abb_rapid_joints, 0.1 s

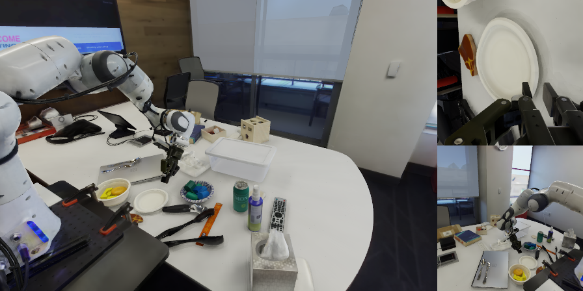R joints 15 73 -15 -71 12 96 81, 489 30 51, -72 -7 -69, 69 6 -72, 21. Camera -61 -624 649, 75 48 -46, 52 -85 -2
MoveAbsJ [14.8,72.8,-14.5,-71.0,12.4,96.2,81.4], vmax, fine, tool0;
g_MoveTo 20.7;

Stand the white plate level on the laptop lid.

MoveAbsJ [14.8,72.5,-14.3,-71.3,12.5,96.3,81.4], vmax, fine, tool0;
g_MoveTo 21.1;
